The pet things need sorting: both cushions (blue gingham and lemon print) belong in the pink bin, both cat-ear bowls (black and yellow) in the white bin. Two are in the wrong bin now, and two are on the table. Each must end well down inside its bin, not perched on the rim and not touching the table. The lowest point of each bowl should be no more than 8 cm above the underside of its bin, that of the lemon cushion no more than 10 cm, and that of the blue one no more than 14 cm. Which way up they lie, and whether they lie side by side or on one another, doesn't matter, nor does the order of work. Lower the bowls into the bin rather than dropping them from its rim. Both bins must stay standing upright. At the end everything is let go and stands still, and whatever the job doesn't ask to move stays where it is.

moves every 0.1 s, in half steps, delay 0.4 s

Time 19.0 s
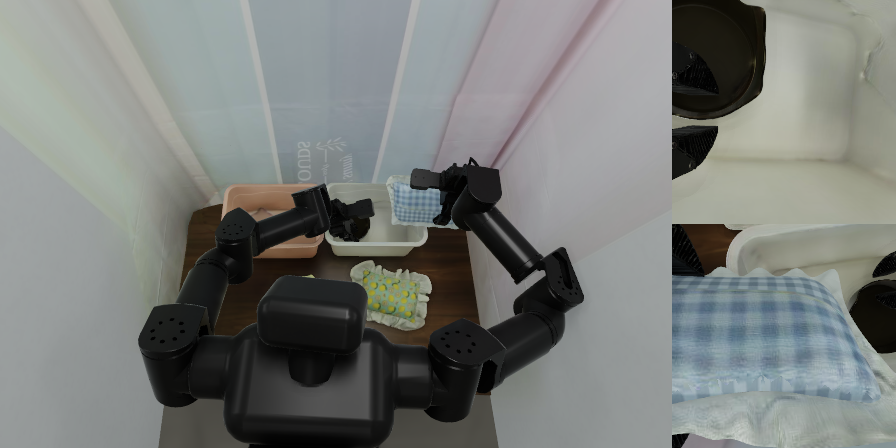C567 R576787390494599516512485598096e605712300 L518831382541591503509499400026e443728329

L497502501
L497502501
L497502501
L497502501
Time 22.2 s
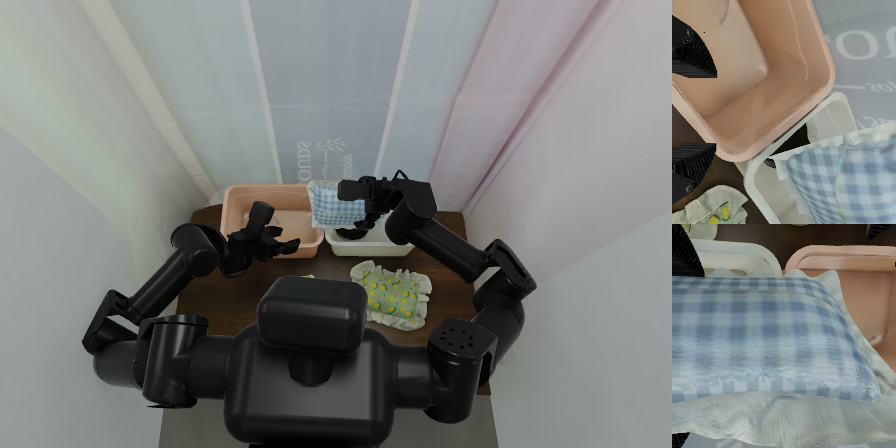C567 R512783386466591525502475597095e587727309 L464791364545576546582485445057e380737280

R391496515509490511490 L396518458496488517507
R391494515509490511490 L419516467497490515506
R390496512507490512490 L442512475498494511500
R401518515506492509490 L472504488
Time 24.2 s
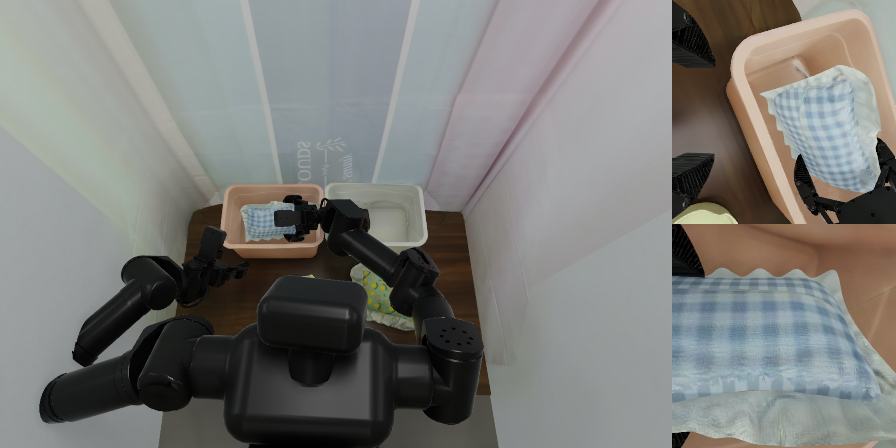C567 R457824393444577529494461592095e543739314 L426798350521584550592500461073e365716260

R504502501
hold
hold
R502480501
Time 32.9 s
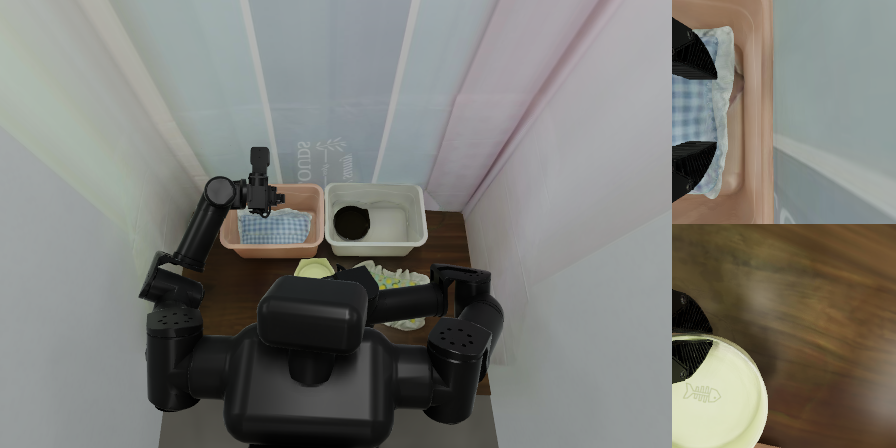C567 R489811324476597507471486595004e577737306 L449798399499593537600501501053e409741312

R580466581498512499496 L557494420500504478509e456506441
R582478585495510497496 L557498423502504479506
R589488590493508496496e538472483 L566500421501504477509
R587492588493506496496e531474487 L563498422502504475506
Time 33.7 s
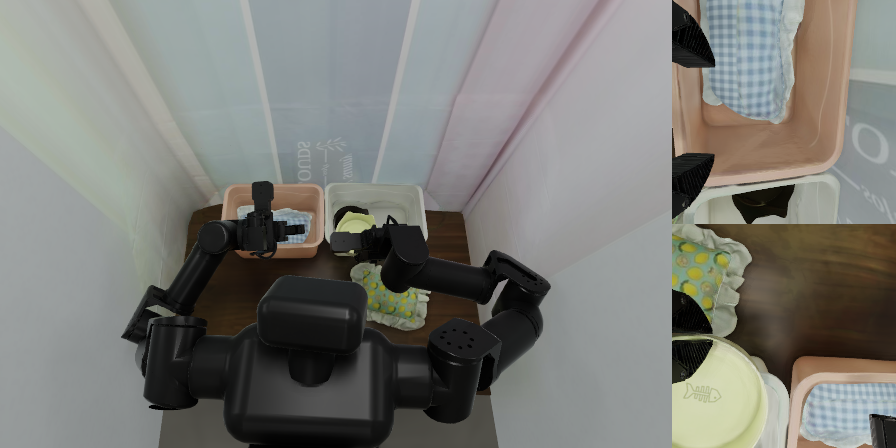C567 R519790353478597513493485599004e597723302 L467789369523589541597476497074e400749288

R580518578493506496496 L571518435500504476509
R573540574495506497496 L575528442501504474507
R539580536494502498496 L578546454500504476508
R515606513 L575556464500504476506
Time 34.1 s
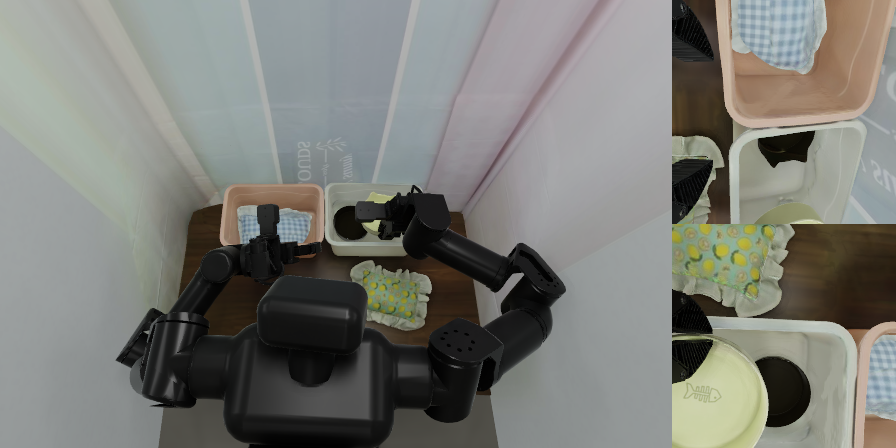C567 R534790368482598508496491600004e600718303 L479788357538583542592461494082e399751276

R498624492 L572566476500502478507
R501626488 L568572481498502482505
R501612491 L569572484498504482507
R500604490 L568574488501504481505
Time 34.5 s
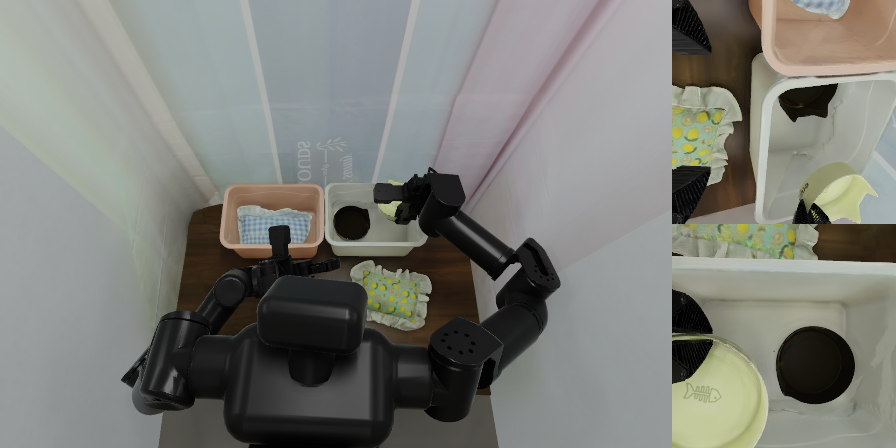C567 R548800382484599506499494600004e597718306 L496794347556571543581443490092e404754263

R499576494e465534498 L563568492501502481506
R500554493e472526498 L562564491500502483500
R498538496 L545550494501502488500
R498532499 L532538493500502493500
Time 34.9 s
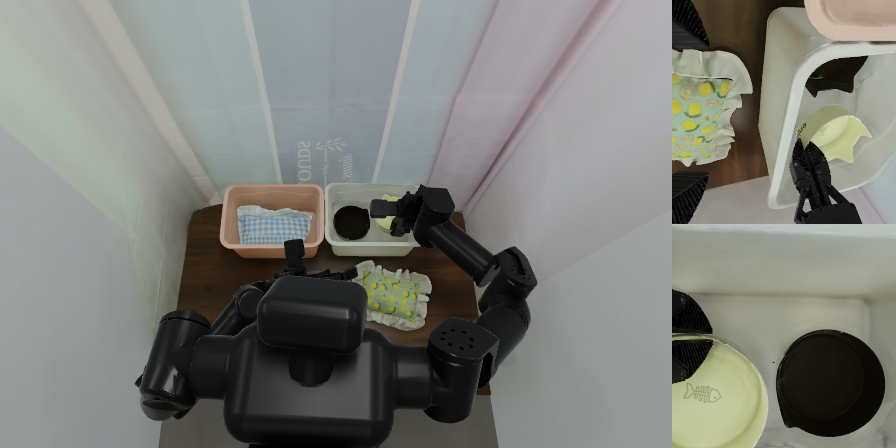C567 R548821382484599505498495600004e590726307 L509805345565563542573432488098e410755259

R498520499500502500524 L514520497
R497510498500500500524 L504508498e489498517
R497504498500500500519 Le484498516
R497504498500500500507 L498504496
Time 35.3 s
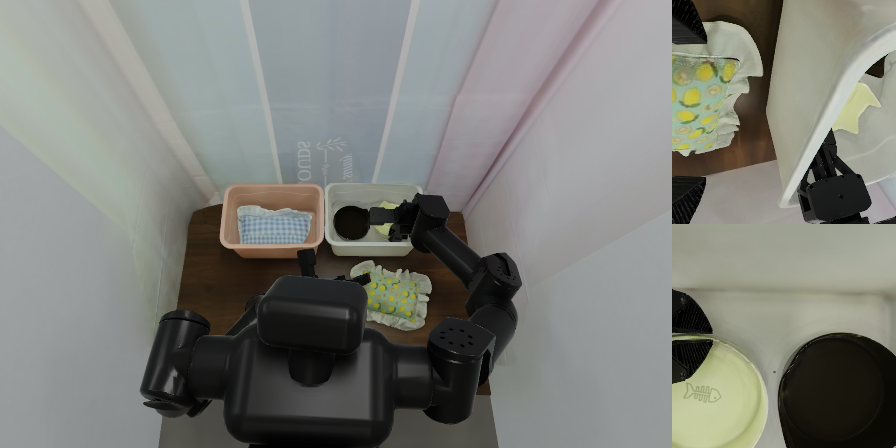C567 R548834381484599504499496600004e585731307 L522817344574553542563423486103e417758261

R497504498 L501504496
R497502498 L499504497
R498502496 L499504497
R498502496 L499504497
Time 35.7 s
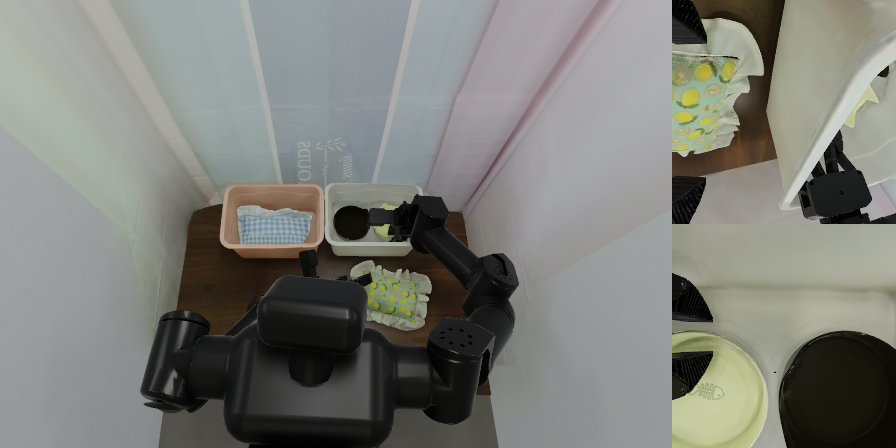C567 R548835381485599505499495600025e583732307 L523818344575552542562423486103e417758263

R498502496 L499504497
hold
R499502497
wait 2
R498482499 L505520496
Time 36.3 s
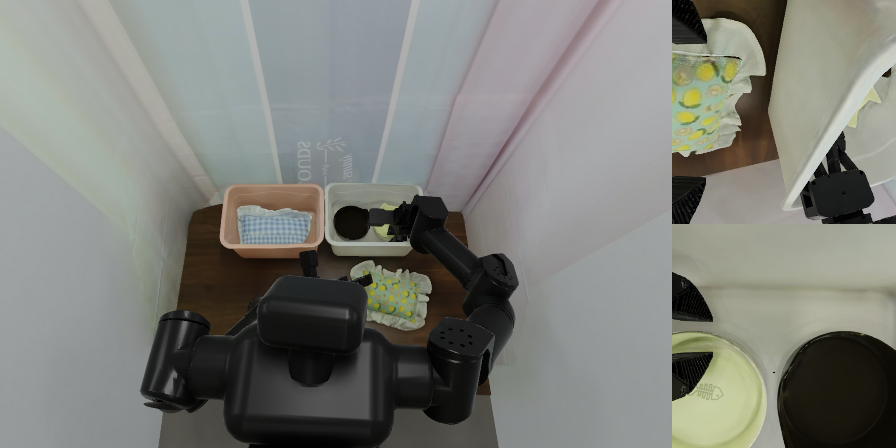C567 R548835381484599505499495600026e584732307 L523819343575552542562423486103e417758263

R498460499 L513538492501502503500
R499438502 L518546491
R498426506 L518544498
R497436508 L513538499
R496436507502500501505 L517528497e509502523
R497428505500500500505 L521522497e509502523
R497430508 L521520495
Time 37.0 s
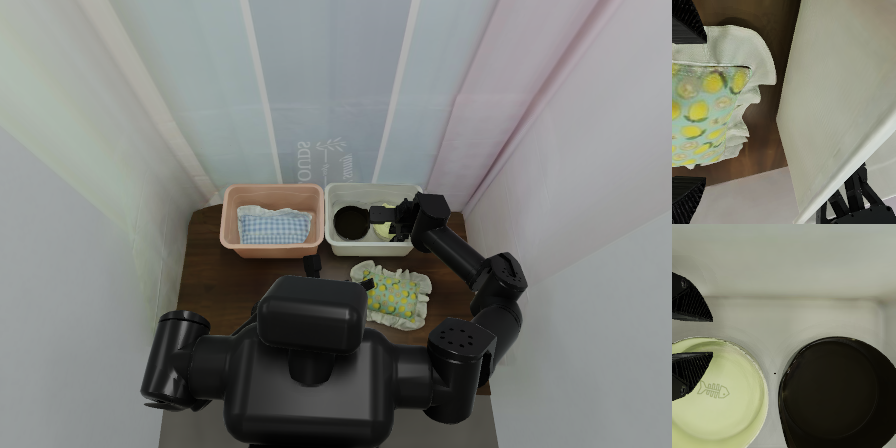C567 R548827380485599504499496600026e588729306 L526826342574553541563424485103e420758264

R497430508502500501509 L526514494
R498426503502500501508 L533508494
R497430508502500501506 L531504494
R496430507502498501509 L533502494e515500520
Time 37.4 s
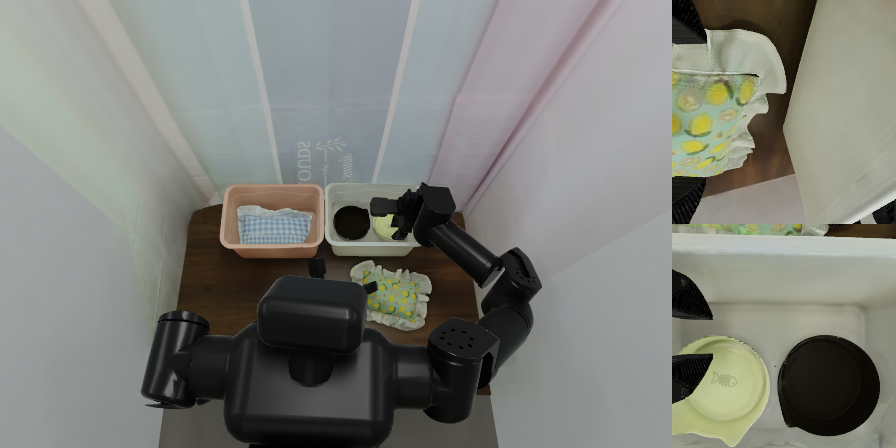C567 R548814380485599503499496600029e592725306 L529832341574553541563424485103e423759267

R498426503502500501507 L539502493e518500524
R498440506502500501505 L534502492
R498454506502500501505 L510504490498500499479
R499460502e503496499 L489504488500500500479
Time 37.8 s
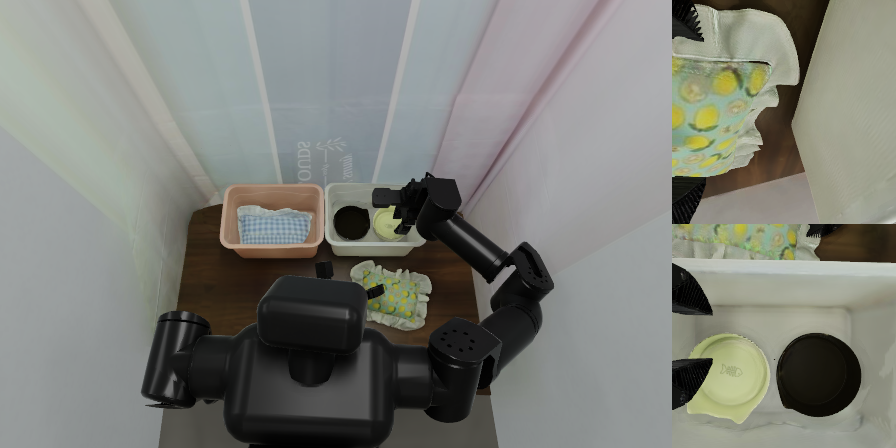C567 R548801380485599503499497600038e596720306 L534834340574553541563424485103e428759268

R499474504e501500498 L485508487499500502460
R498492503 L490512486497500501468e484498509
L498512489498500499460e488498514
L500512493502502501460
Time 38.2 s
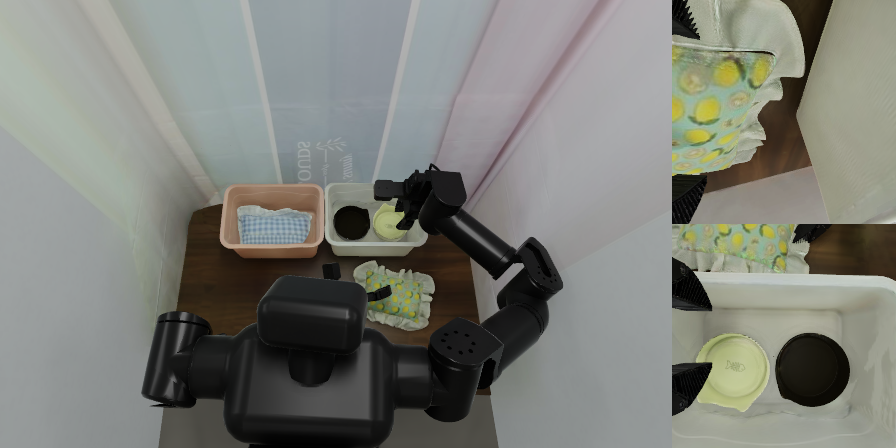C567 R548790381485599503499496600045e598717306 L539834339574552541562423485096e429759270

L502508494499500502460
L499508494499500502460
L498508496499500502460
L498508496499500502460
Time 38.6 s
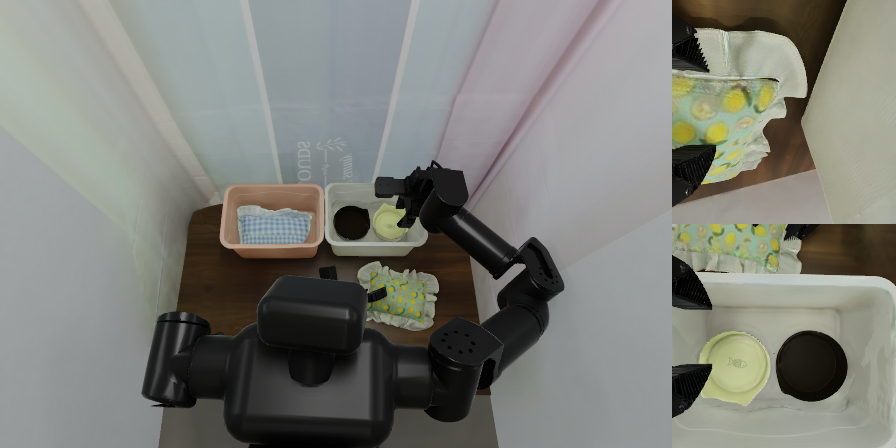C567 R548788381485599504499496600046e598717306 L537836337575552541562423485057e427759271

L492488497
L487468498
L486446500
L486436503500500500460
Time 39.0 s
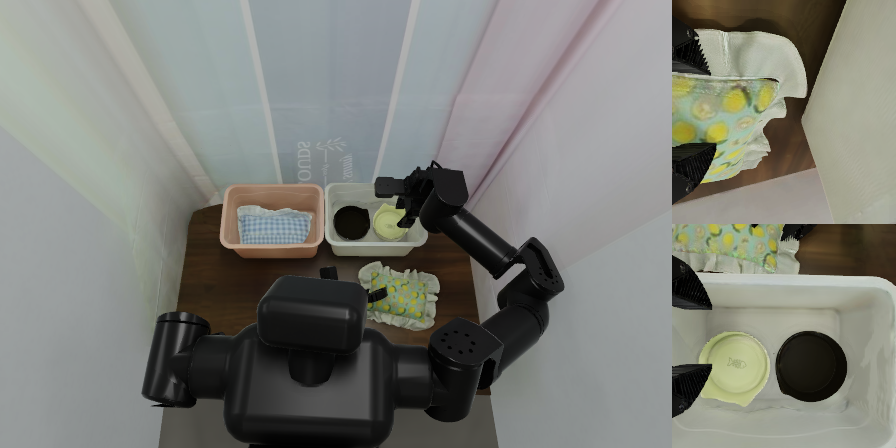C567 R548788381485599504499496600046e598717306 L538836337575552542562423485055e427759271

L488442504501500498460e462494506
L491450503499500497460e468494507
L493456503500502500460
L497458505501500498460
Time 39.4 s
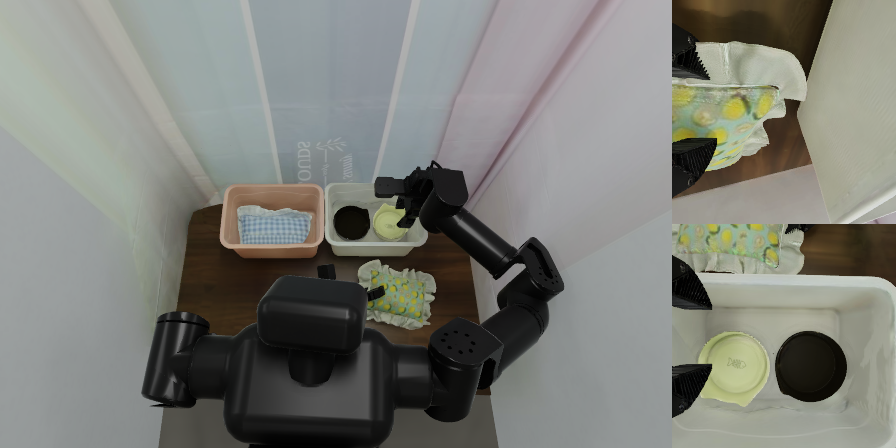C567 R548788381484599504499496600046e598717306 L535829337574553541563424485045e422759270

L496466507
L496474502
L498484499
L498486499
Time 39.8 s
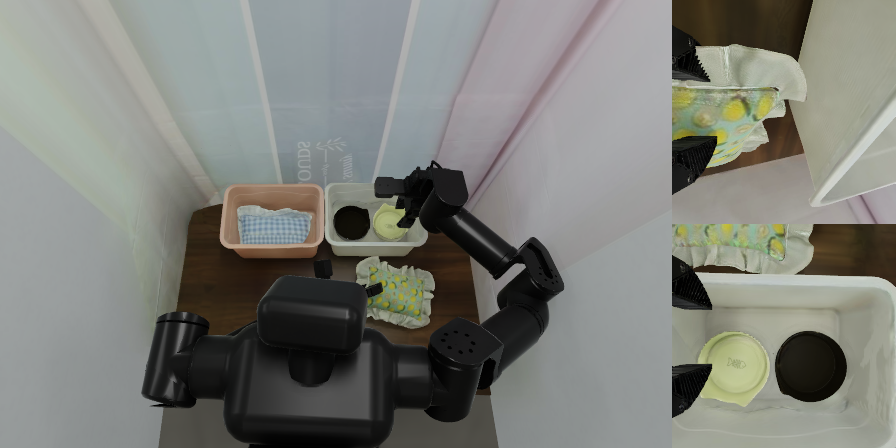C567 R548788381484599504499496600046e598717306 L533820337574553541563424485044e416758271

L497484501
L497482501
L497482501
L497484501
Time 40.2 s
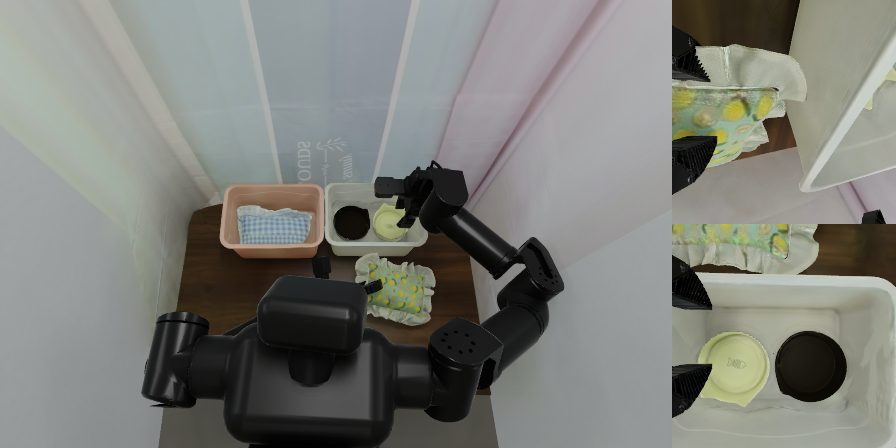C567 R548788381484599504499496600046e598717306 L532816338574553541563424485044e413757271

L500490500
L500496500
hold
hold
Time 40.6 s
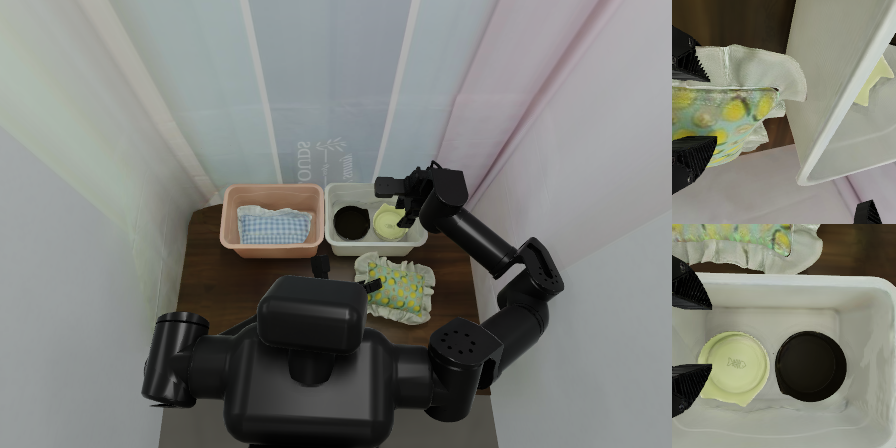C567 R548788381484599504499496600046e598717306 L531813338574553541563424485044e412757271

L484480499498494499490
L467460499498486499490
L450436500499478497490
L437422496501472496490
L431416494501470496490
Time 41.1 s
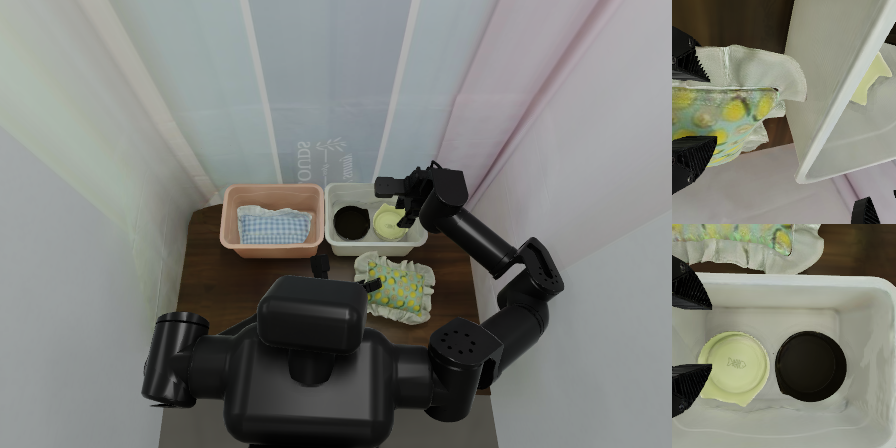C567 R548788381484599504499496600046e598717306 L530811338574553542563424486044e411756270

L432416493499470497490
L428416502499472497490
L424420509499474497490e472474445
L415432525503480499490e466472465
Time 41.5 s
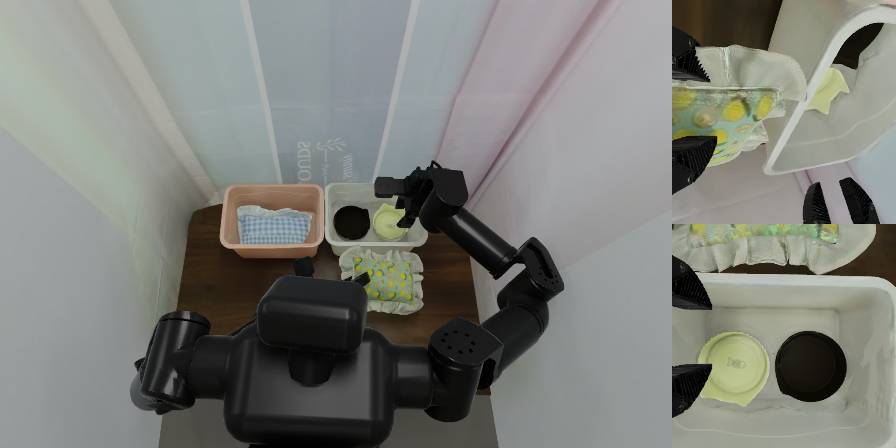C567 R548788381484599504499496600046e598717306 L519799338566552554564423496044e404753261

L411442534502484501490
L409460552503490507490
L414468562505498506490
L412478573506502509490
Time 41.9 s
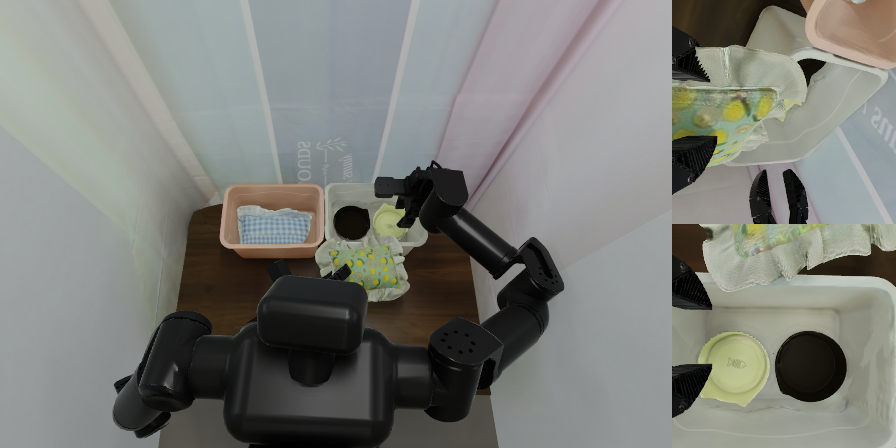C567 R548788381484599504499496600046e598717306 L504783339555552566562422509043e397748251

L413482579506504509490
L414482580506506509490
L412486580507506512461
L412486580507504512461e458452537
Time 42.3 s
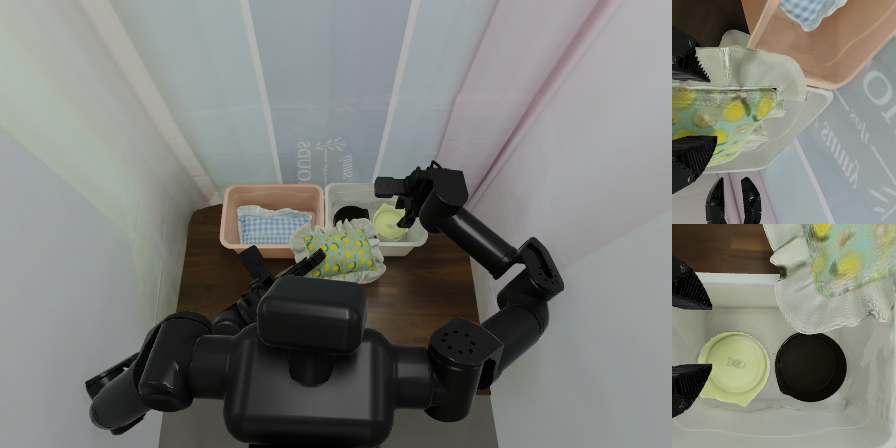C567 R548788381484599504499496600046e598717306 L486776349550553568565424511043e385741254

L410486579505504511461e466456532
L410486579505504511490
L409486581505504511490
L413490579506506509490
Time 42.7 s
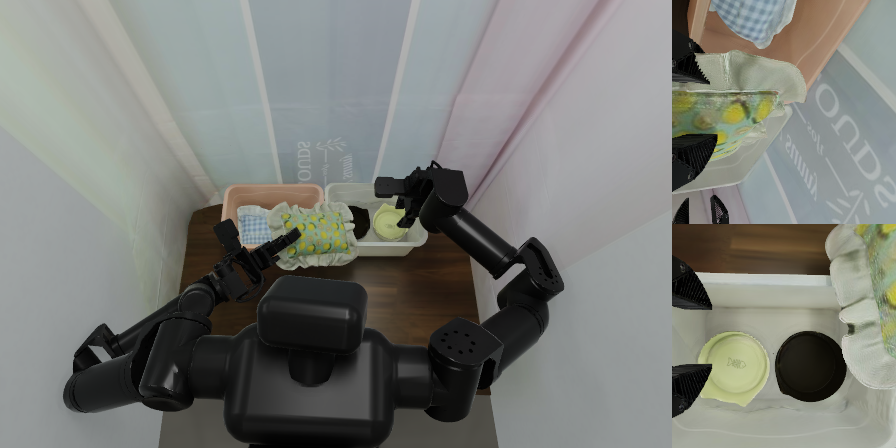C567 R548788381484599504499496600046e598717306 L469774364550554567569428506040e373730264

L412490580505506511490
L435532560503502509490
L459568542503500509490
L496606507498500506490
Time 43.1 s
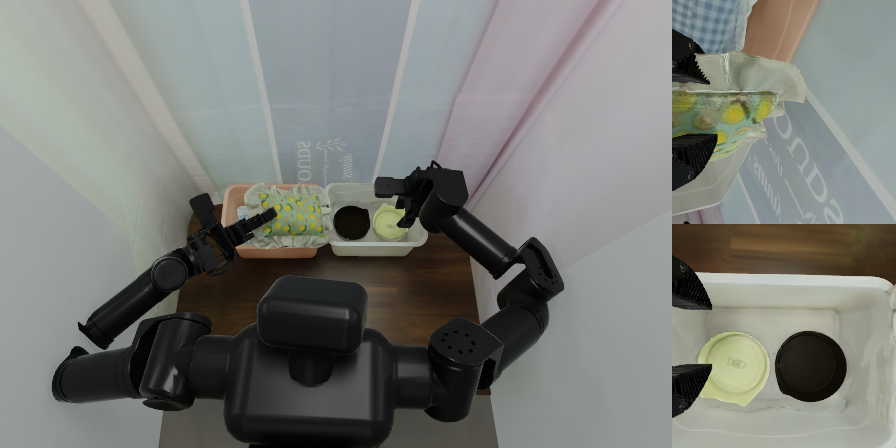C567 R548788381484599504499496600046e598717306 L454773376550556566574432502040e367722270

L507606500499500504490
L514598493
L509584497498498503490e538550494
L508558498e531538494
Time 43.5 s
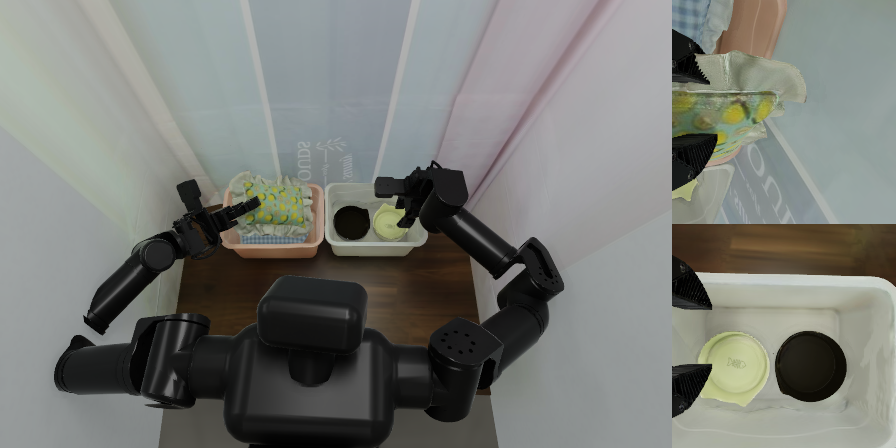C567 R548788381484599504499496600046e598717306 L440782389547558567579438498040e368722276

L507540497
L503532499
L506530499
L503520499500500500527
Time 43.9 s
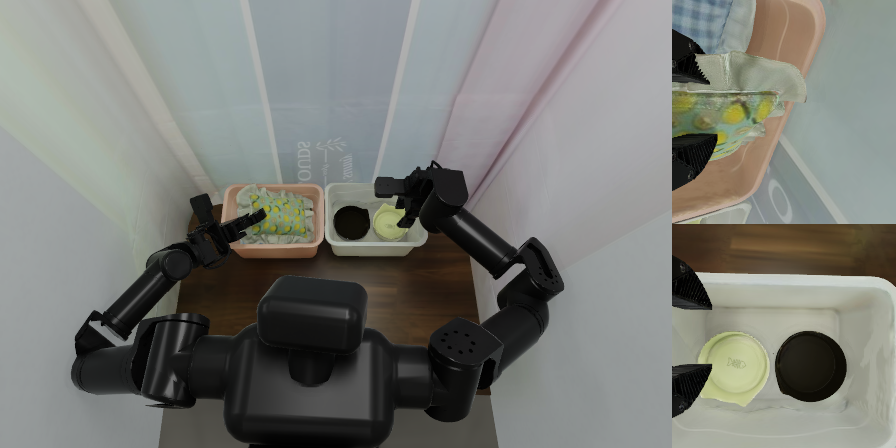C567 R548788381484599504499496600046e598717306 L442800388545559566580441498040e375732276

L499514497499500502527
L498510496499500502524
L501502498500500500510
hold
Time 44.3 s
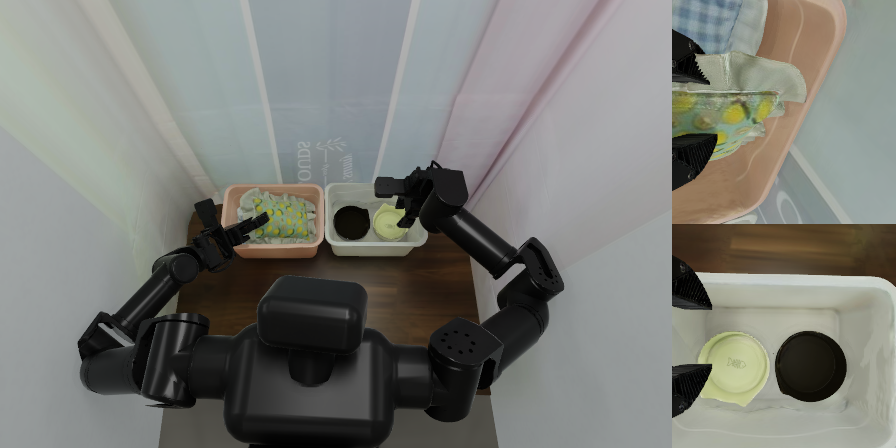C567 R548788381484599504499496600046e598717306 L443806388546559567580440498041e378736276

hold
hold
hold
hold
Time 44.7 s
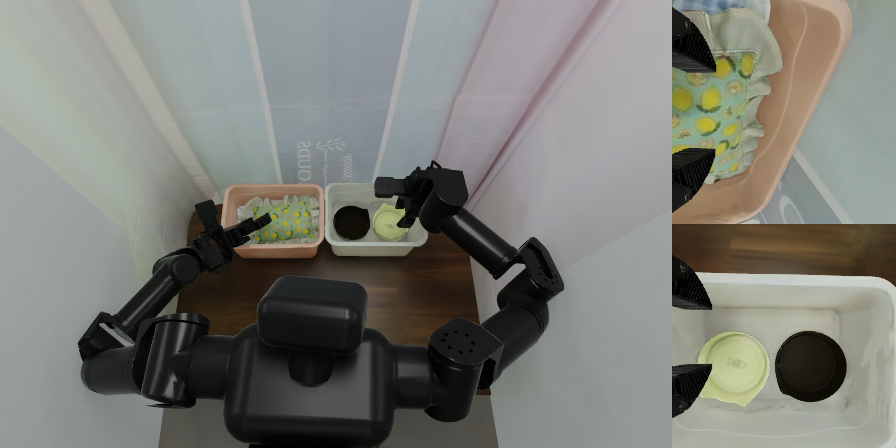C567 R548788381484599504499496600046e598717306 L443807388545559567580440498065e378736276

hold
L492484487
L482470473
L476452464
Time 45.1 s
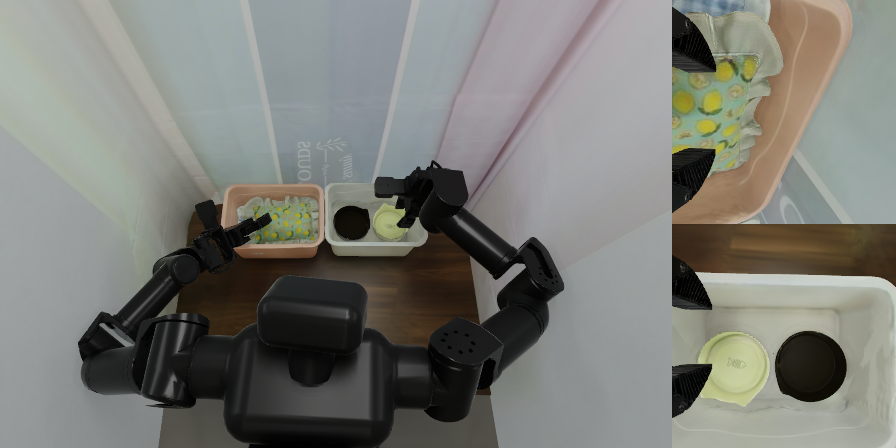C567 R548788381484599504499496600046e598717306 L443807388545559567580440498065e378735275

L479444459
L482430452
L483420443
L490422433500502500513
L496430427499502502513
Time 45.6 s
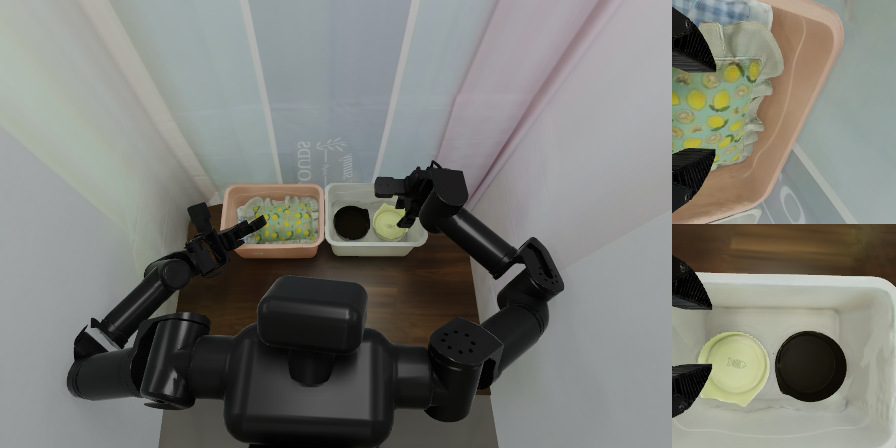C567 R548788381484599504499496600046e598717306 L440802383545559567580440499065e373731272

L502452436497502501516e480436465
L507470451497504501510e500486447
L497486476498500499506
L498492496
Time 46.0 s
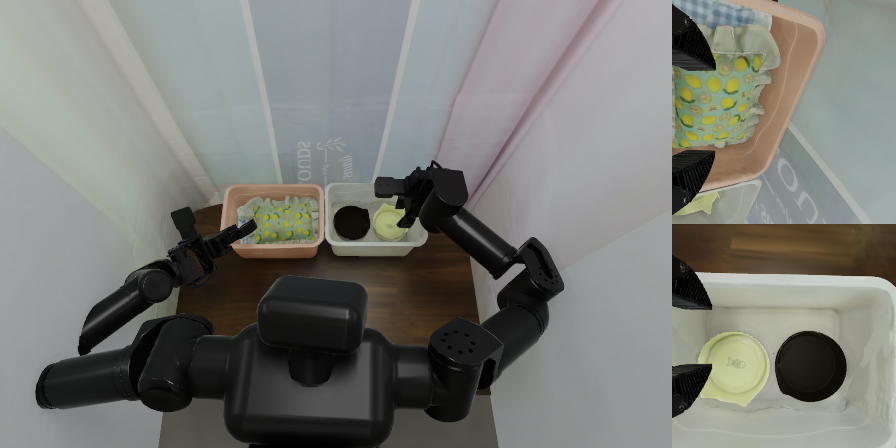C567 R548788381484599504499496600046e598717306 L436784371544559568580440499071e362711266

hold
hold
hold
hold
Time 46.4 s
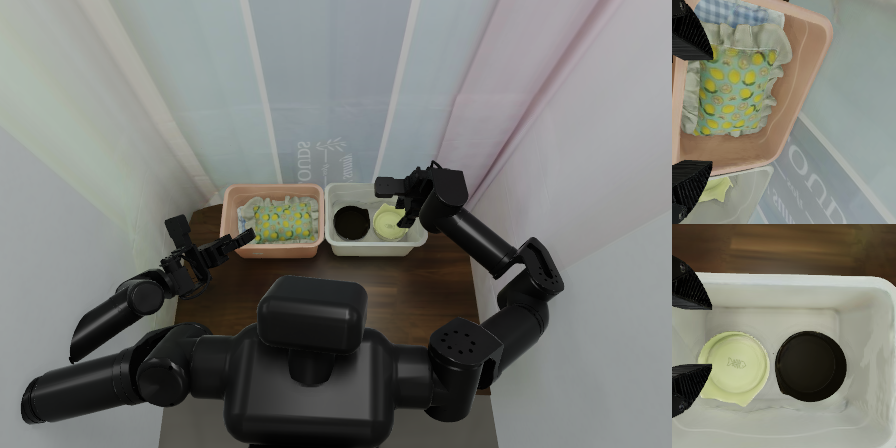C567 R548788381484599504499496600046e598717306 L436779363545560566580440499083e360704259

hold
hold
hold
hold
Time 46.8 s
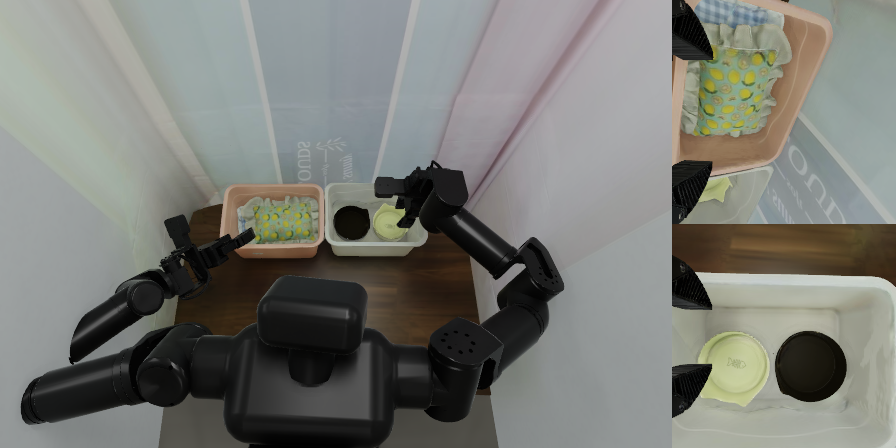C567 R548788381484599504499496600046e598717306 L436779363545560566580440499084e360704259

hold
hold
hold
hold
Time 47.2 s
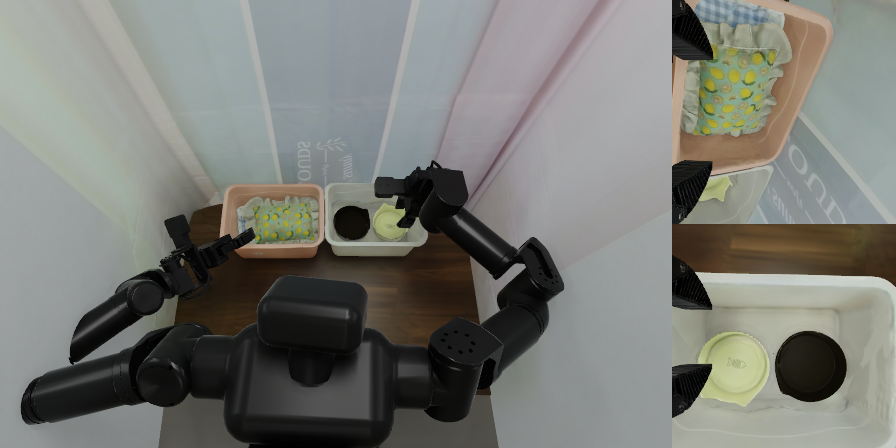C567 R548788381484599504499496600046e598717306 L436778363545560566580440499084e360704259

hold
hold
hold
hold
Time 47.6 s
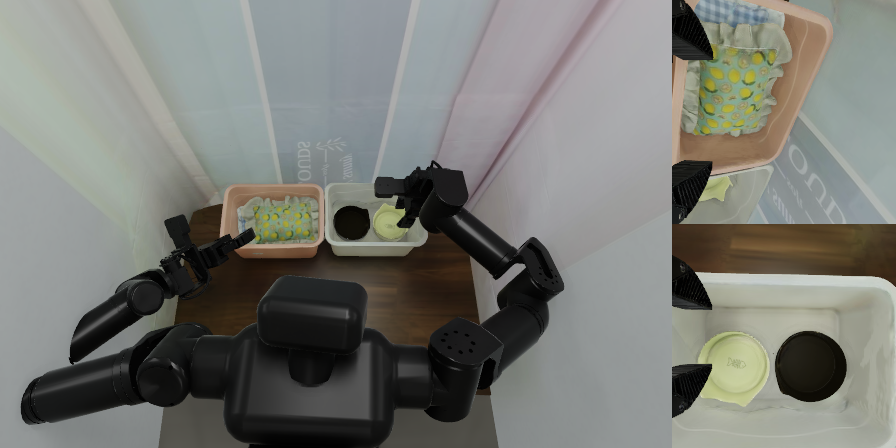C567 R548788381484599504499496600046e598717306 L436778363545560566580440499084e360704259

done
